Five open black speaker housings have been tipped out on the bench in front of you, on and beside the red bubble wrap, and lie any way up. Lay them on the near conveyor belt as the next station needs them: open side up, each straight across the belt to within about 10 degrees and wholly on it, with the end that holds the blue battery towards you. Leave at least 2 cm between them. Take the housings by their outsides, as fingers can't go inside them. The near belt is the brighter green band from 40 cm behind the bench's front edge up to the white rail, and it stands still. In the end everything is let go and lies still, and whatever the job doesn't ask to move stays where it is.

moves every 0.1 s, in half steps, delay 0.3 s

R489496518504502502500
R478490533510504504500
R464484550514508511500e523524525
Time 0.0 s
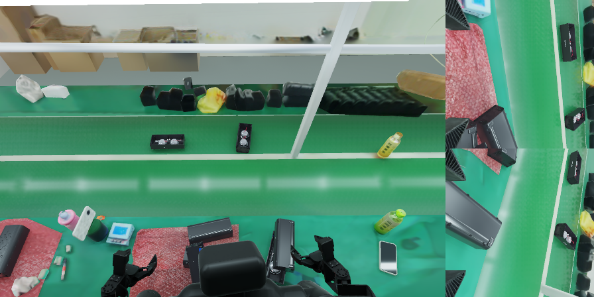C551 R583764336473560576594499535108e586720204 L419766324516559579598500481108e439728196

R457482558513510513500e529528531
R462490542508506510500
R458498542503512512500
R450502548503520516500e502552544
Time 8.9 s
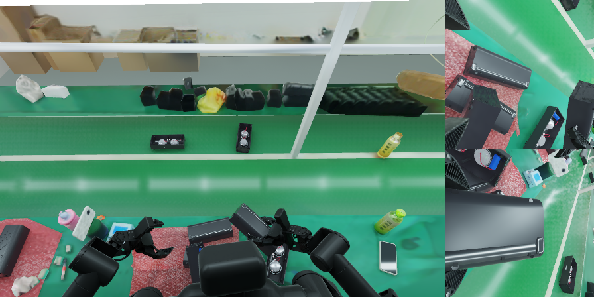C551 R527763348422552536552519583091e622728254 L448756335564569534545502411108e382710234

R454486504525482521490 L547486520507532484500
R452486502525482523490 L547488520507530482500
R454486504525484523490 L543488522509528482500
R454482506527486523490 L541488522511528482500
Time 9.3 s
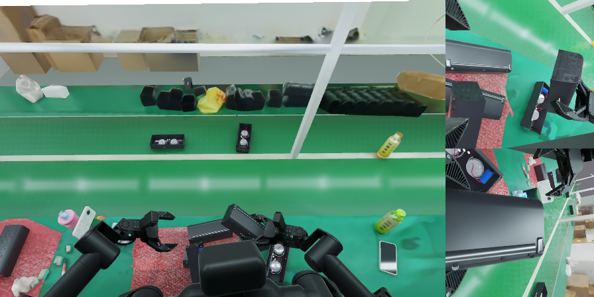C551 R518760348411535529534509593091e621730255 L457753338576562519520505402108e377701248

R452482506527488523490 L539492522509526482500
R452482506529490525490 L543496520509524478500
R454482508529490525490 L549492526511522474500
R456484508527494525490 L549488528509518474500
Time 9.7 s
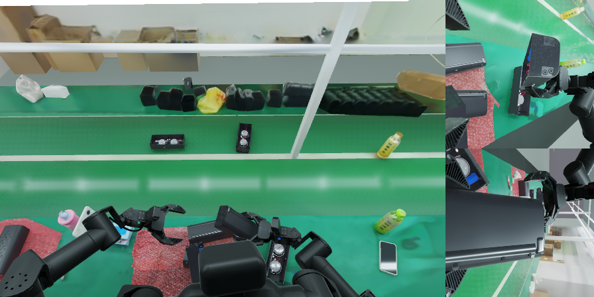C551 R508757348404515523522494597091e613739257 L466749342585552504497513401108e376682270

R460482508525496523490 L545488528509514476500
R470488505517498517490 L535488524507508480500
R478490507513500515490 L533488522505506482500
R480490505511500513490 L533486522505504482500
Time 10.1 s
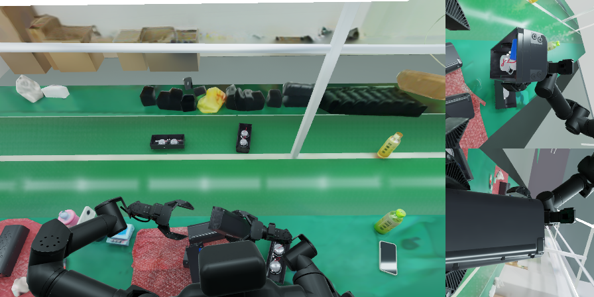C551 R499753348402495517518477596091e601749261 L474748344591540491481523405108e381679289

R480492505512500511490 L531486521505504482500
R484492505510500510490 L527486519505502484500
R490494504504500506490 L521488519503498488500
R492496504504500506490 L521488519500496490500
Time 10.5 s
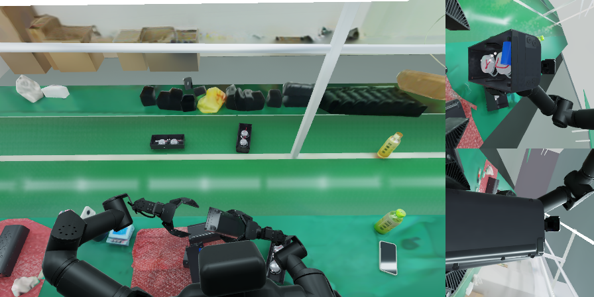C551 R495752349402484515520469593091e593754263 L478747346593532485475530408108e386683298

R492494504506500506490 L521486519501498488500
R490494504506500506490 L523484519503498486500
R490494504506500506490 L523486519503498486500
R490494504506500506490 L523484517501498486500
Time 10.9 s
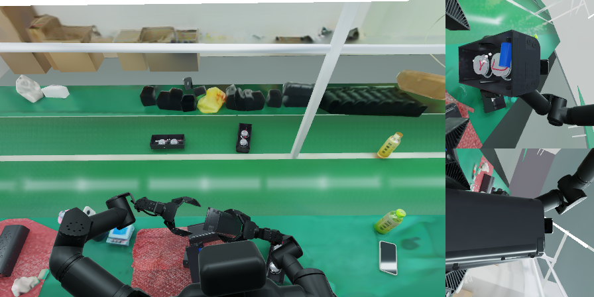C551 R493751349403479514521466592091e589755265 L479747347594529483473534410108e388685301

R494496502 L521486517498496490500
R498498502 L517488515498494492500
L515486515498494492500
L515484515498494492500
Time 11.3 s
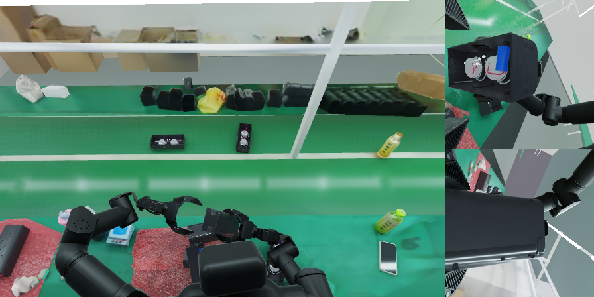C551 R491750349404475513521462590091e586757267 L481746347595526481472537411108e389688303

L515484515498494492500
L513486515498494492500
L510492508
L506496506
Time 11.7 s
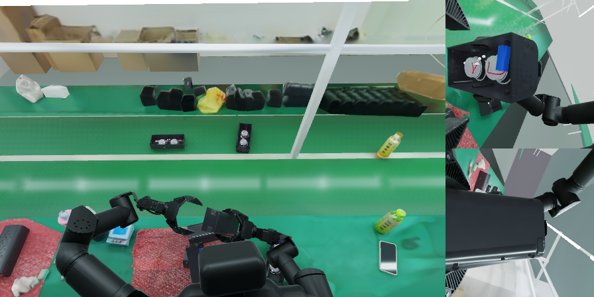C551 R491750349404475513522462590091e585757267 L481746348595526481473537411108e390688304

L504496504
hold
hold
hold
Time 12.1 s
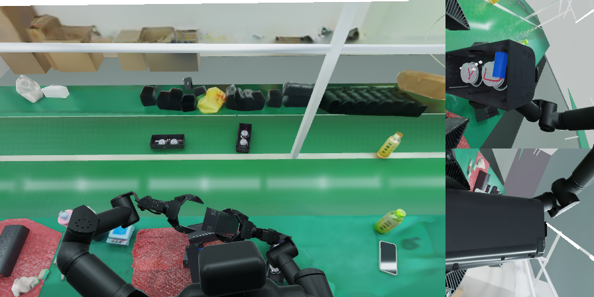C551 R491750349404475513522462590091e585757267 L483745349596523483475537410108e390688304

hold
L510500498
L520500495502498500500
L526502491
L524498493504498500500
L524500493
L524500493
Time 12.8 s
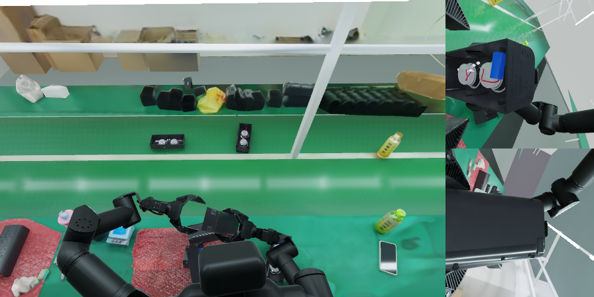C551 R491750349404475513522462590091e585757267 L486745349596523484476537410108e390688304

L524504495
L524504495
L524506493
L524506493
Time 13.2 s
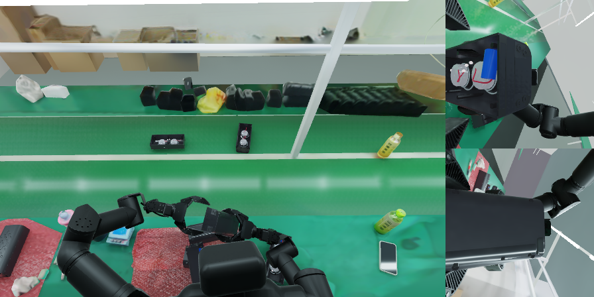C551 R491750349404475513522462590091e585757267 L491745348596523486478539411108e391687305

L516504495
L512504497
L512506499
L512504497
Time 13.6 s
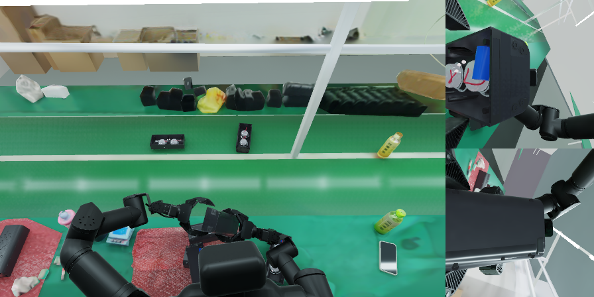C551 R491750349404475513522463590091e585757267 L495746347596523486477539411108e392688307

L510504496
L506502498
L506504496
L508504496
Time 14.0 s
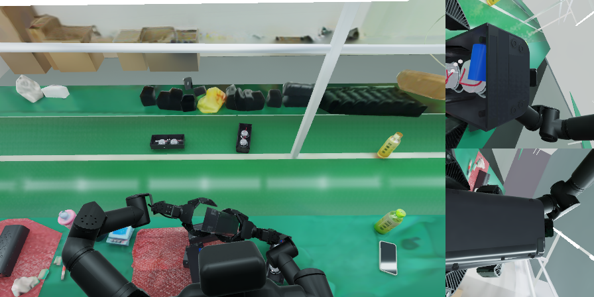C551 R491750349404475513522463590091e585757267 L498746347596523486477539411108e393688308

L510504496
L508502498
L502502498500500500460
L500502498500500500460
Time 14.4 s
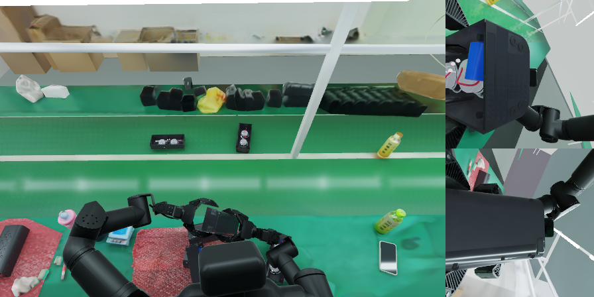C551 R491750349404475513522463590091e585757267 L499747346596523486477539411108e393688308

L500502498500500500460
L500500500500500500460
L500500500500500500460
L500500502500500500460
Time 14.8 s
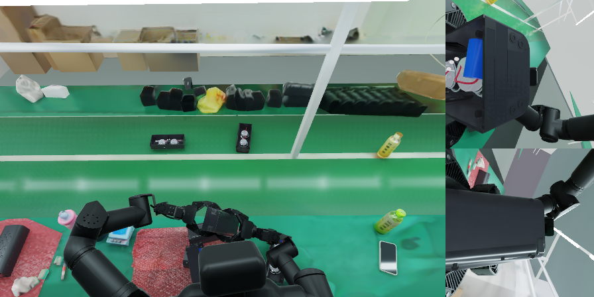C551 R491750349404475513522463590091e585757267 L500747346596523485477539411093e394688309

L500500502
L500498500
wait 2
R498500498500500500518
R498500498500500500518
R500500500500500500516
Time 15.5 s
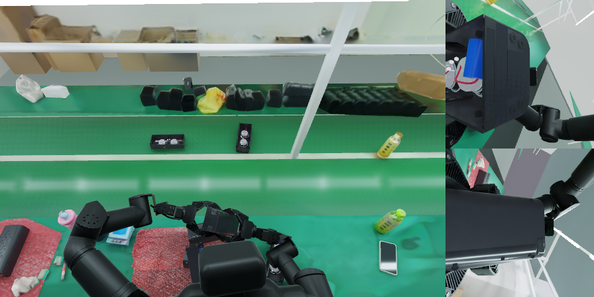C551 R491750349404475513522463590091e585757267 L500747346596523485477539411093e394688308

R502504502498500500508
R502504502
R502504502
hold
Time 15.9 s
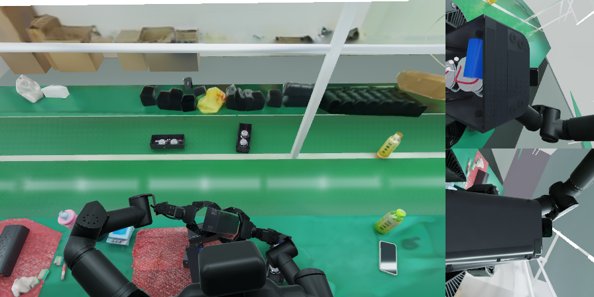C551 R490749349404474512522462590107e585757267 L500748346596523485477539411093e394688308

hold
R514506499
R528508497
R538512496
R540512494
R536512496
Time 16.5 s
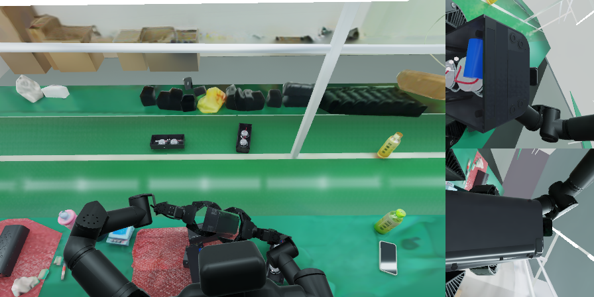C551 R492750349404474513522463590108e586756267 L500747346596523485477539411093e394688308

R524510497
R518506497
R518506497
R518506499
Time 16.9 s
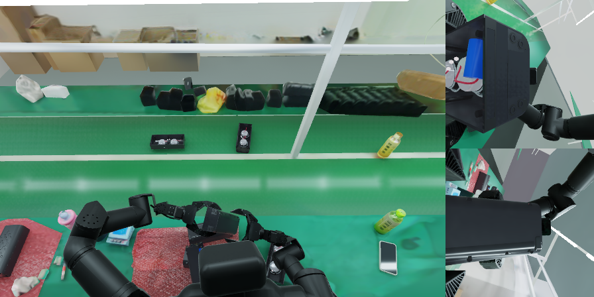C551 R499752348404474513522463590108e589755266 L500747346596523485477539411093e394688308

R514504499
R512502499
R510504498
R510504498
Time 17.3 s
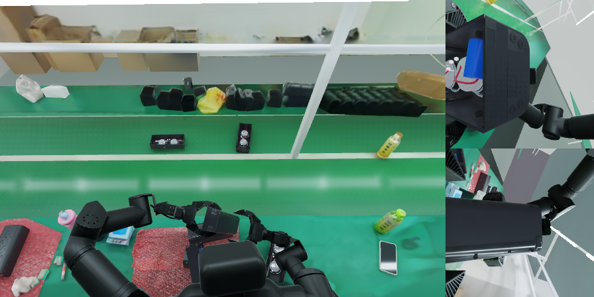C551 R503753348404474513522463590108e590755266 L500747346596523485477539411093e394688308

R512504499
R510502498
R504502498
R502500498
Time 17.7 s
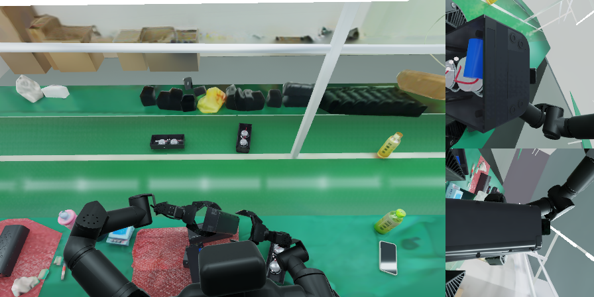C551 R504753347404474513522463590108e591754265 L500747346596523485477539411093e394688308

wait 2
R516512497498502494500 L492508510506498504490
R532526491496502490500 L481514519514498511490
R549538486493502484500 L473520529517500515490
R557542485491502482500 L470520535519500515490
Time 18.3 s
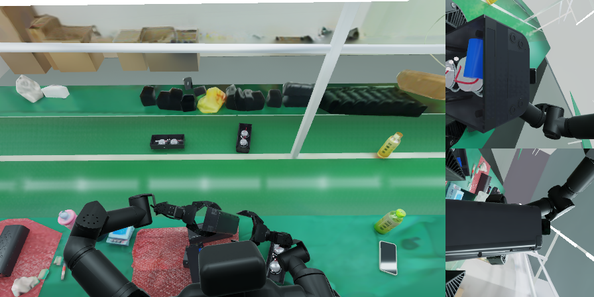C551 R506754347404475513522463590108e593754265 L500747346596524486477539411093e394688308

R551536486493502484500 L477518531517498513490
R551532484493502484500 L477516531517498513490
R557532481493502482500 L472518533517500515490
R563534481493502482500 L468520539519500517490
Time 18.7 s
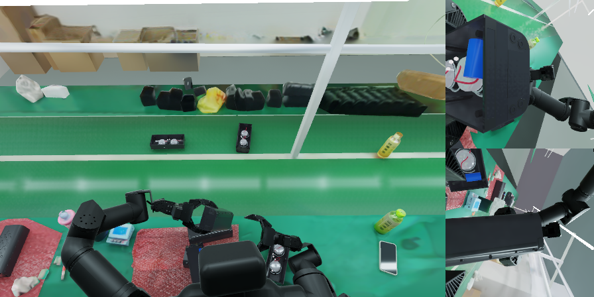C551 R515761345402486515519465592108e600749261 L495752351593534489473547416093e393686308

R543524486495500488500 L479512527514500511490
R543520486495500486500 L481510527514500511490
R555522483493500482500 L475518531517502515490
R567526479491500480500 L470520539519500517490
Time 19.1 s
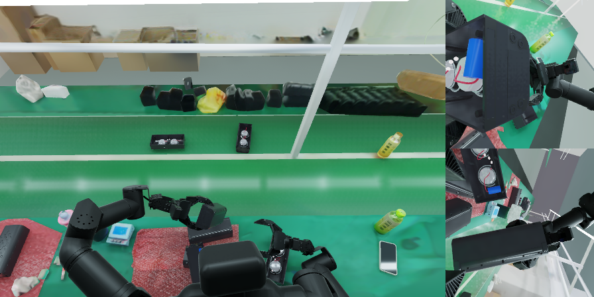C551 R526768342401498517516467593108e609743257 L489756356589544493468553422093e393685307

R545518484495500488500e521474483 L481512527514500511490
R545514484495500488500e521474485 L483510525514502511490
R559516481495500484500 L475516531517502515490
R571518479493498478500 L470518539519502517490
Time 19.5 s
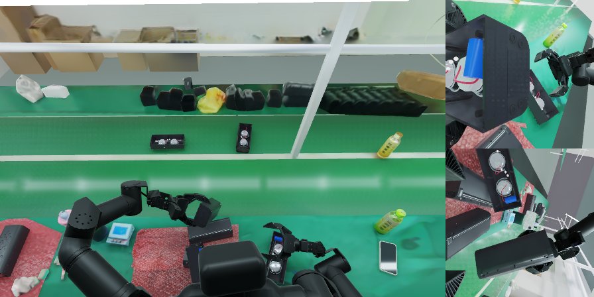C551 R537772338402511516513470595108e616736254 L484760361585553497461558428093e393683307

R547512484495498486500 L481510527514500511490
R547508484495498486500 L483510529514500511490
R559508481495496482500 L477516531515504515490
R571508479495496478500 L470518539519504517490
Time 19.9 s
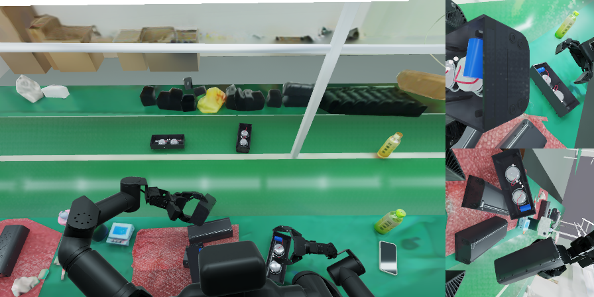C551 R548775335404522515509472596108e622728252 L479763366579561502454561435093e393682308

R547506484495498486500 L481510529514500511490
R547502486495496486500 L481510527512500511490
R561500483495494480500 L475516531515504517490
R575500485495494476500 L470520539519504519490
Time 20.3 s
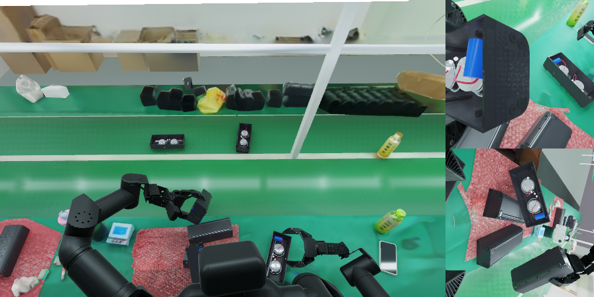C551 R559777332407534513504475597108e627719251 L474767371573568507447563443093e394681308

R549500488495496486500e506476490 L483508529514502511490
R548496492495496484500e506480492 L481510529511502513490
R562494491495494480500 L472518537517504517490
R570490491497492476500 L468518541519504519490
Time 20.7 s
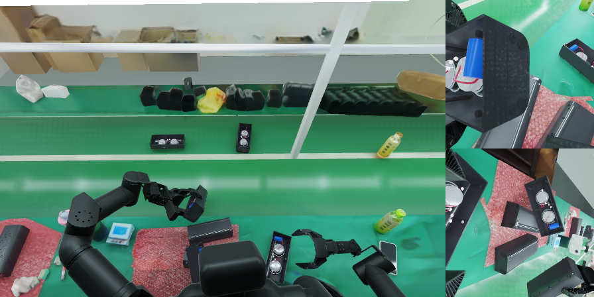C551 R571777329412546507497478598108e631711251 L469770376566574512439562450093e395680309

R572490495495490474500 L466520542519504521490
R574486499493486472500 L464522546521506523490
R558488503497488478500 L470518537517506519490
R556486509497486478500 L466522540517506523490
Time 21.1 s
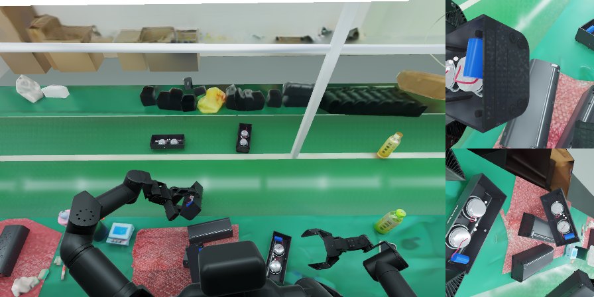C551 R583775327419559501489483598108e632707250 L464774382557580518430559459093e396679310

R562484511493480472500 L456528550521508529490
R539486514497488482500 L470518535513504519490
R529490517499486484500 L470518535513504519490
R535494520495478478500 L458526546521508527490
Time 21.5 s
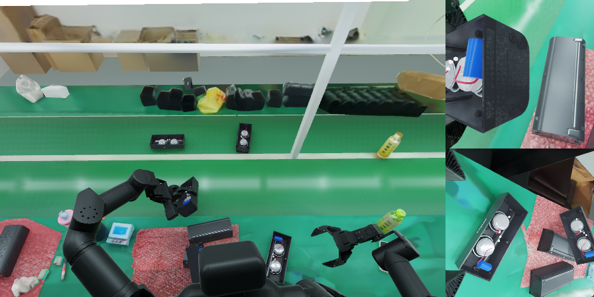C551 R596773327431572490475490596108e634702254 L457779389545586526419551470093e398678312

R521492521499482484500 L470518535515504519490
R509496522497482484500 L473520531511504519490
R509502524495474480500 L460530544517508529490
R503500522497480486500 L468522535513504521490
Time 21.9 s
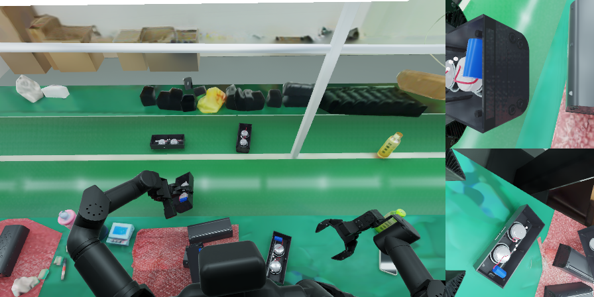C551 R602771330444580480463497593108e636697263 L450783396533588533411541479093e400678314

R493510520497480488500 L469522531511504521490
R485518525493472486500 L456528546517508531490
R487512519494478490500 L468518535511506521490
R479522513494480490500 L471524531509504520490
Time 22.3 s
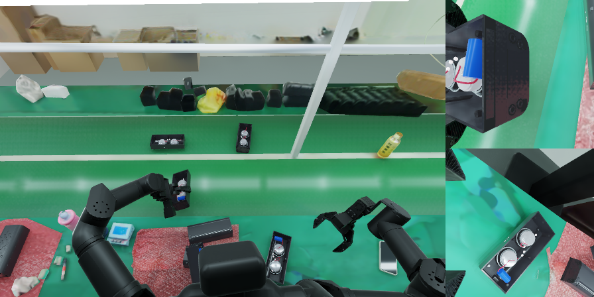C551 R603771335456585471450504587108e636692275 L444788402522589540405529486093e403679317

R465534516492472490500 L460532544515506529490
R469522515494476492500 L468528535511506523490
R468530505494480494500e471496561 L477534523507504514490
R456540504492476494500 L477544527509504514490
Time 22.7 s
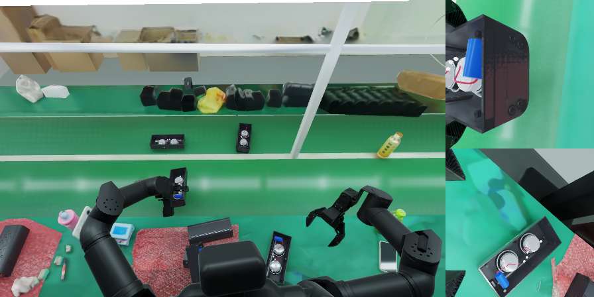C551 R599775339468587462437510577108e633686290 L437793409509588546401513493093e407681320

R450536506492474496500 L479548521507504514490
R450538500492476498500 L487542511504502508490
R448544494492478498500 L494534510
R442546493492476498500 L496532508
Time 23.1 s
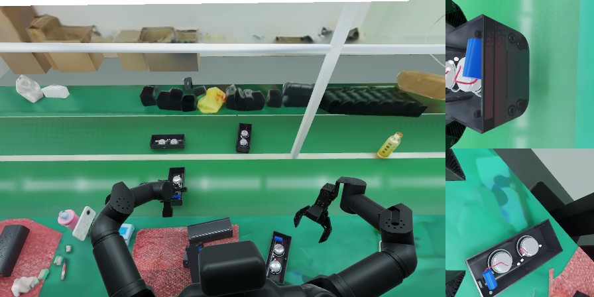C551 R590781341479586454425516564108e626683306 L433801414500586551400502497093e412686323

R464530494496484498500 L496520508
R468526493496486500500 L496510508
R464526490494488500500 L496506510
R461528488494486500500 L496506508
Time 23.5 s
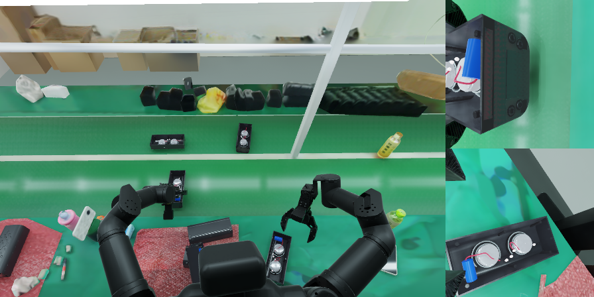C551 R580788341488584447416520551108e616685318 L432808414499586551400501497093e415691325

R470524491496490500500 L496506506
R482514495498494500500 L498504506
R486512495498494500500 L498502506
R486512495 L498500506
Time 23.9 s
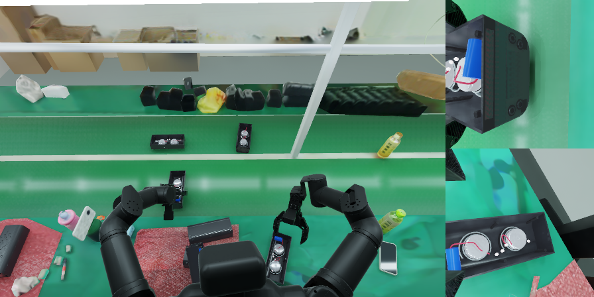C551 R573793339493582444412522543108e610688323 L432810415499586551400501497093e416693325

R486510495500494502500 L498498506
R490508496 L498498506
R490508496498496500500 L498498506
R492508496 L498498504
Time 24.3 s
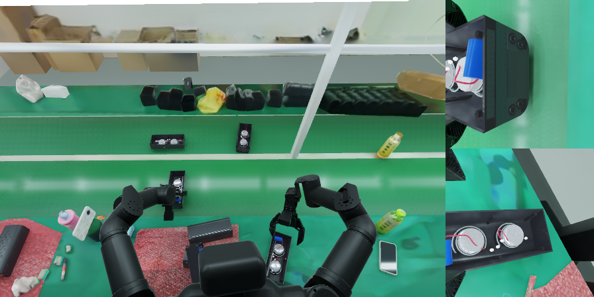C551 R570796338495582442411522539108e607690326 L432810415499586551400501497093e416693325

R490506498
R492506498500498500500
R492504498
R494504498
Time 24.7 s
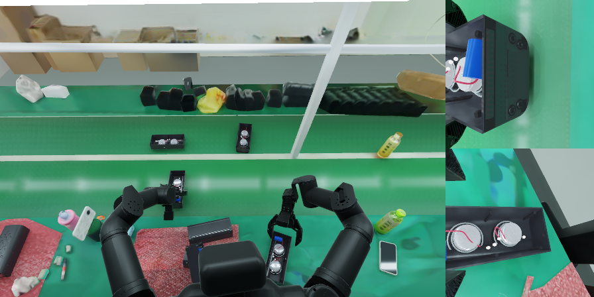C551 R568797337496581442410522537108e606691327 L432810415499586552400500497093e416694325

hold
hold
hold
hold
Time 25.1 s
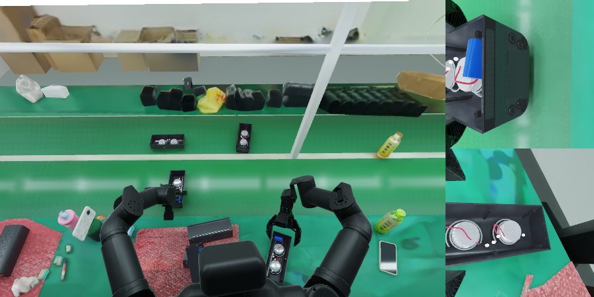C551 R567798337496581442410522536108e605691327 L432810415499585552400500497093e416694325

L500504500
L500508500
L500510500
L500512500
L502514498
L502514498
L502514498
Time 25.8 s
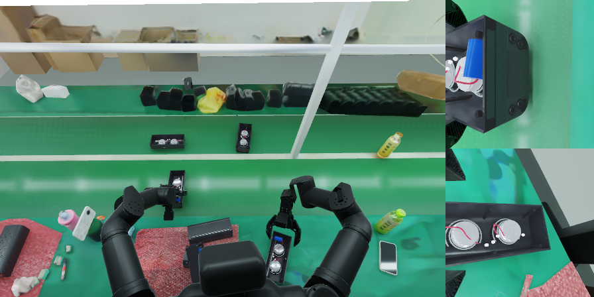C551 R567798337496581442409522536108e605691327 L432811416498585552400500497093e417694325

L500500500
L500500500
hold
hold
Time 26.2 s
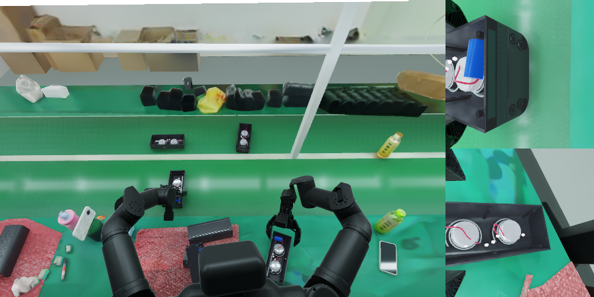C551 R567798337496581442409522536108e605692327 L431811416498585552400500497093e417695325

hold
hold
R500500498500498506500 L500500500500500500516
R498500496501498512500 L500500500500500500516
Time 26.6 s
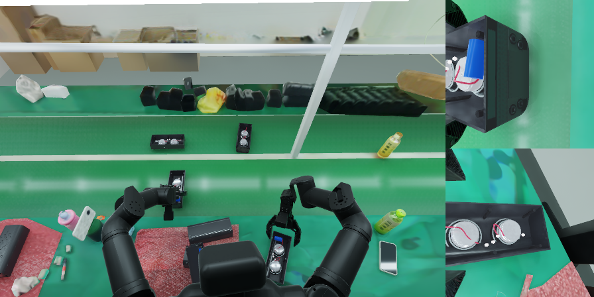C551 R567798337496581442409522536108e605692327 L431811416498585552400500497093e417695325

R500502494503498518500 L500500500500500500514
R500502492505498520500 L500504496500500500507
R500502492505498520500 L500504496
R500500492505498518500 L500504496
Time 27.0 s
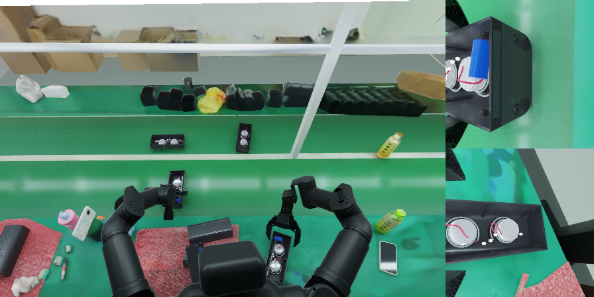C551 R566798336492581442408516535108e606692327 L431811416498585552400500497103e417695325

R500502494503500514500
R500500496504500510500
R500510492 L504494494
R499516488 L507488488
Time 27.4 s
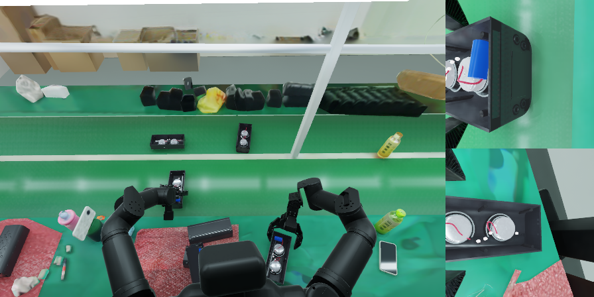C551 R565798334482581445406502533108e609694324 L431811416499585553400500497107e416694325

R497520484 L505458488
R495522484 L503434488
R496514490 L500446498
R498512490 L502452496
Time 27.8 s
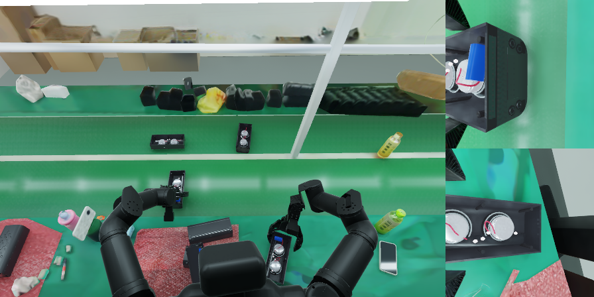C551 R565800333480582446405498533108e610696323 L432810413498585552400500497107e415692324

R497518488 L501446488
R495522484 L500456496
R495522484 L500480502
R495522484
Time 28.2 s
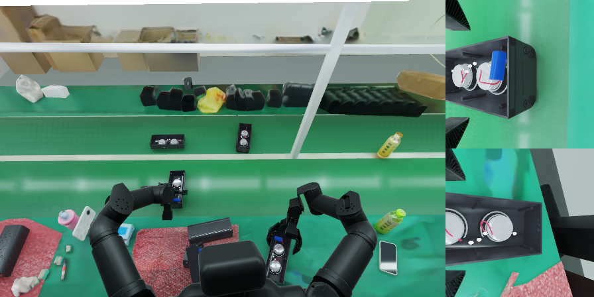C551 R564804331480582446406498533108e610697323 L432799411498585552400500497107e411685322

R495522484
R495518486
R497514488
R498508494500500500460
